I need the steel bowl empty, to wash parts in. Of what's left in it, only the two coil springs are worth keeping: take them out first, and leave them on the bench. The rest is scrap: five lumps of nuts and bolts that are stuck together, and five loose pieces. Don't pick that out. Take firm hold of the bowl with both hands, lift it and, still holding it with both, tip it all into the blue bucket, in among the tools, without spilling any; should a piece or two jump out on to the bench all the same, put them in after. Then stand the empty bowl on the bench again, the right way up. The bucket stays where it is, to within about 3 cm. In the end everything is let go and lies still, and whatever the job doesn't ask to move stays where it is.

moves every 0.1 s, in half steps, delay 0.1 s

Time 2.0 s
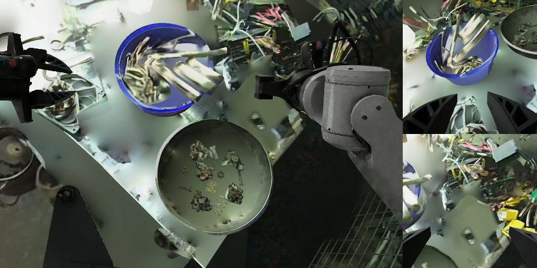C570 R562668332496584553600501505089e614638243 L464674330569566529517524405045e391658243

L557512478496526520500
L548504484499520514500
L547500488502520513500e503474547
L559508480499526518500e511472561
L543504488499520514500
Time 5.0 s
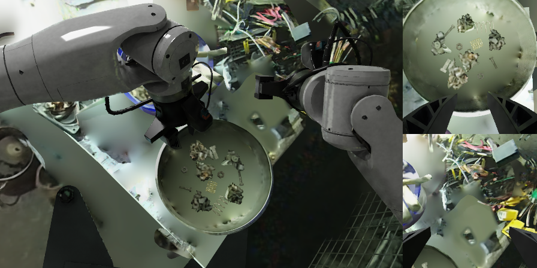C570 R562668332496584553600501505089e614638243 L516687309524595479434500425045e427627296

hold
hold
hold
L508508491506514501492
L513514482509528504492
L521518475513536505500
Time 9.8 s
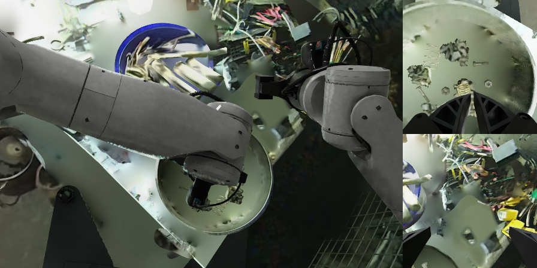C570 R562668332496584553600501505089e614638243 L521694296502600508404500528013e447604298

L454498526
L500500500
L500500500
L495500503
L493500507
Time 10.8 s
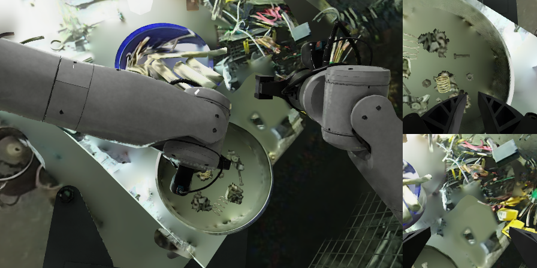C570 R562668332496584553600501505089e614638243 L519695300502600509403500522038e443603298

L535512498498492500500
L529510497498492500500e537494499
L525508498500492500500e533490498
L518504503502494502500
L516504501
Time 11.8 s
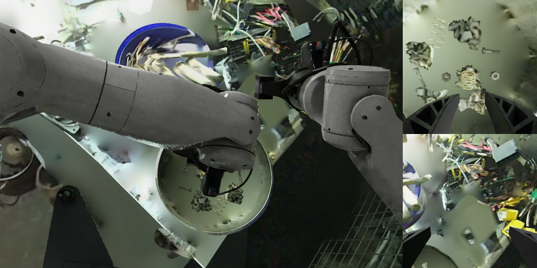C570 R562668332496584553600501505089e614638243 L529698299501600508401500513040e454604298

L506500501
L502500500
hold
hold
L500518500
L500532498502502500500
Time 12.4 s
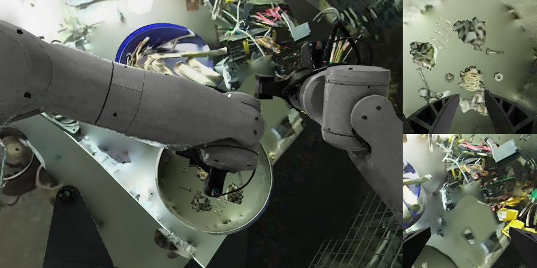C570 R562668332496584553600501505089e614638243 L530699300502600508401500512040e456604297

L499536496
L499528496
L498524498498502500500
L498520498
L498516498500502502500
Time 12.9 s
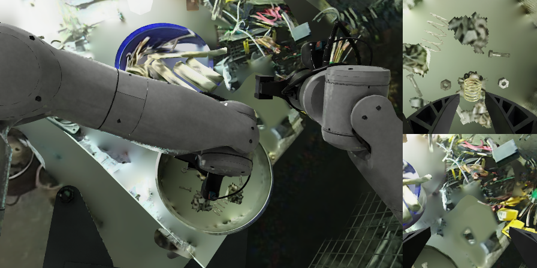C570 R562668332496584553600501505089e614638243 L529706300502600509401500514040e457606298

L500514498
L500514498
L498514498500502500500
L500512498
L500508498
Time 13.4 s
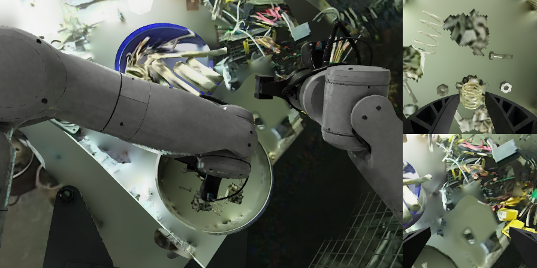C570 R562668332496584553600501505089e614638243 L529709300501600509401500515040e458608298

L500504498
hold
hold
L500502498500500500471
L500500498500500500471
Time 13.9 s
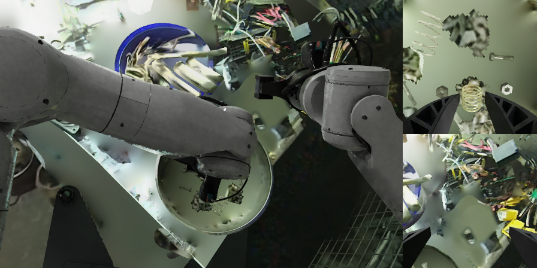C570 R562668332496584553600501505089e614638243 L529709299501600509401500515029e458608298

L500500498500500500482
L500500500500500500494
L500500500500500500495
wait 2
L494460501500502500506
L485418503
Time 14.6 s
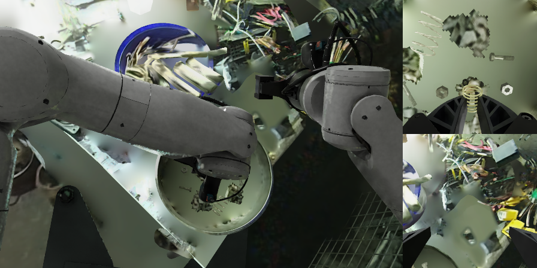C570 R562668332496584553600501505089e614638243 L529707298500600508401499516016e456607298

L468420520
L450446529502502498500
L440462528
L436476529500502498500
L431490530500504498500
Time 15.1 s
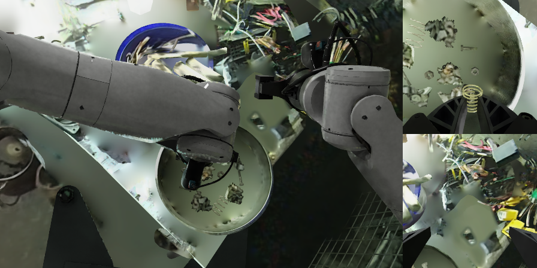C570 R562668332496584553600501505089e614638243 L517694303502600509402500519016e444599296

L425496531500504500500
L451496521
L451496521e451508491
L441498524500504500500e439510487
L430500528
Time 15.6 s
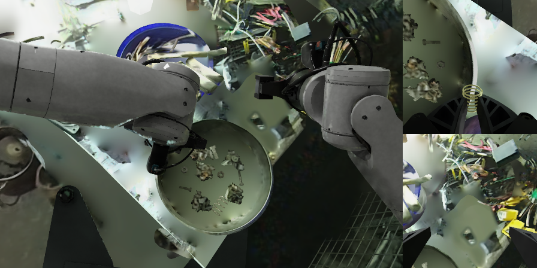C570 R562668332496584553600501505089e614638243 L503694309502600509403500523016e429599294

L452500518
L452498520500502500500
L441498524
L427500531502502500500
L452500520e453514479
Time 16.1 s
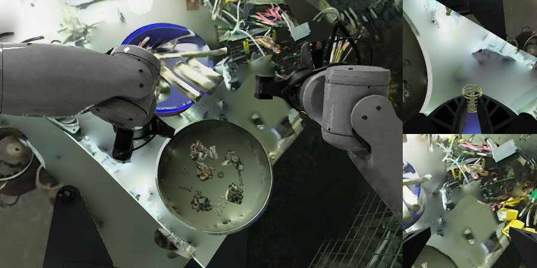C570 R562668332496584553600501505089e614638243 L488694315501600509404499526016e417601290

L461520515500500498500e464526487
L459540515498502498500
L451548513
L470528509
L487530502
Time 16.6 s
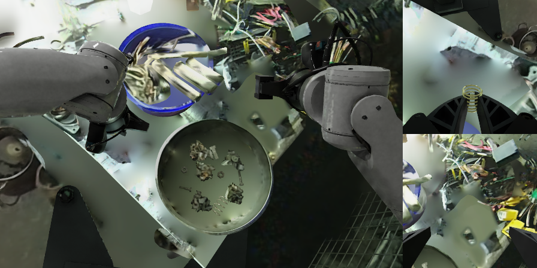C570 R562668332496584553600501505089e614638243 L479701318502600509404500527016e409606287

L495534503
L494538499
L496530499
L498526500e498522502
L498520500e498520502
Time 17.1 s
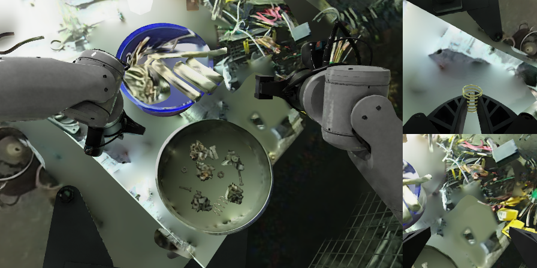C570 R562668332496584553600501505089e614638243 L478709318502600509404499527016e409609287

L498516500
L498512502
L497512504
L498512502
L498512502
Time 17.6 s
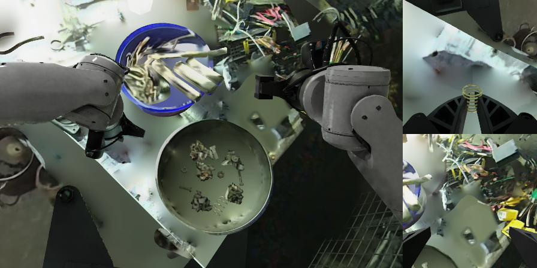C570 R562668332496584553600501505089e614638243 L478712318502600509404500527016e409612288

L498508500
L498504502
hold
hold
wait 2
L500502500500502500523
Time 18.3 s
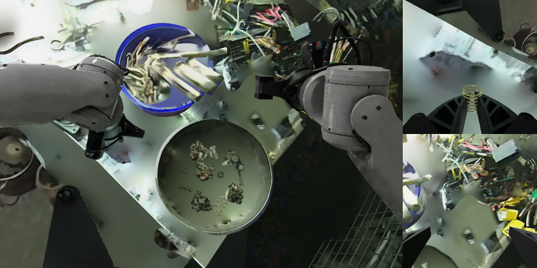C570 R562668332496584553600501505089e614638243 L478713319502600509404500527016e410612288

L500500500500502500523
L500500500500500500515
hold
hold
hold
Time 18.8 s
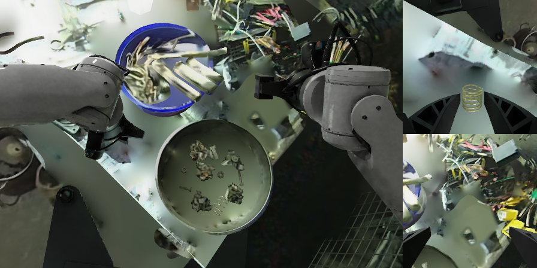C570 R562668332496584553600501505089e614638243 L478713318502600508404500527038e409611288

hold
L500460500
L500422500
L521402496502504498500
L537404485502506498500
L556442472502510498500e523482510
L565476467504510499500e537498521
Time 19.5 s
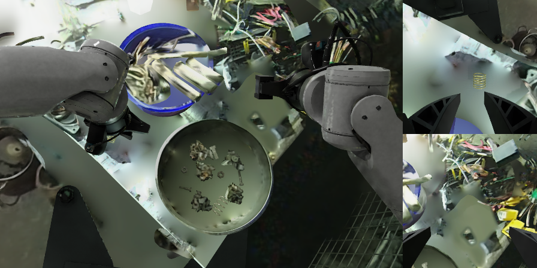C570 R562668332496584553600501505089e614638243 L484694315502600509405500530038e411605287

L565498455500512500500
L565500455498512500500
L565502457498512500500
L565502457500512500500
L565502459500510500500
